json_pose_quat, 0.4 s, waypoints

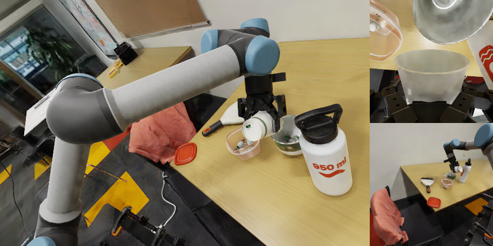R 582 -349 167, -63 -2 -78, -4 -100 7, 76. Camera 199 -628 655, 45 69 -56, 47 -72 -51
{"arm": {"position": [0.582, -0.349, 0.167], "rotation": [0.025, 0.942, -0.032, -0.334], "gripper": 0.076}}

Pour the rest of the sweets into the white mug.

{"arm": {"position": [0.535, -0.296, 0.167], "rotation": [0.105, 0.901, 0.088, -0.411]}}
